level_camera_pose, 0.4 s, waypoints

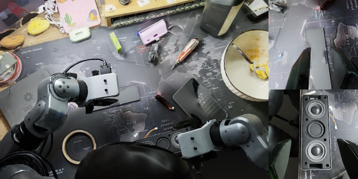R 110 643 -9, -61 78 -16, -24 1 97, 63. L -51 648 111, 63 77 8, 10 1 -99, 28. Camera 727, 0 98 19, 100 0 0
R527661248439578484476501597063 L487662278563577508510501401028

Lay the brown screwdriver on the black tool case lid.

R547657252437576484476500597063 L508661275550584480463500407028
